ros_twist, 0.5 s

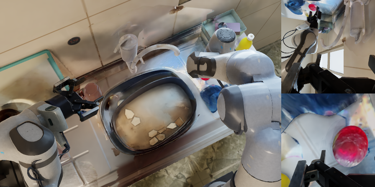R 521 -474 24, 1 -1 -100, 46 89 0, 88. L 518 31 414, 27 -84 -47, 95 32 -2, 85. Camera 182 28 1303, 27 -13 -95, -44 -90 0

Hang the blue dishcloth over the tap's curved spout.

right_twist: {linear: {x: -0.086, y: 0.030, z: 0.123}, angular: {x: 0.00, y: 0.01, z: 0.36}}
right_gripper: {position: 0.069}
left_twist: {linear: {x: 0.001, y: 0.000, z: 0.002}, angular: {x: 0.00, y: -0.01, z: 0.01}}
left_gripper: {position: 0.085}
